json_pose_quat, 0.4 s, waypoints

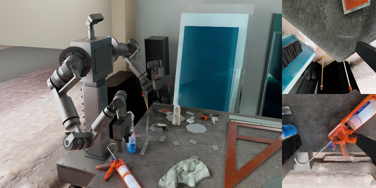R 418 -538 133, 2 1 -100, 2 -100 -1, 96. L 408 369 118, 9 14 -99, -74 -66 -16, 96. Camera 933 -1679 896, -32 88 -34, 94 34 0
{"right": {"position": [0.418, -0.538, 0.133], "rotation": [0.003, -1.000, -0.010, -0.009], "gripper": 0.096}, "left": {"position": [0.408, 0.369, 0.118], "rotation": [0.082, -0.910, 0.407, -0.010], "gripper": 0.096}}

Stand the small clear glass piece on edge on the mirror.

{"left": {"position": [0.391, 0.223, 0.108], "rotation": [0.094, -0.878, 0.465, -0.067]}}
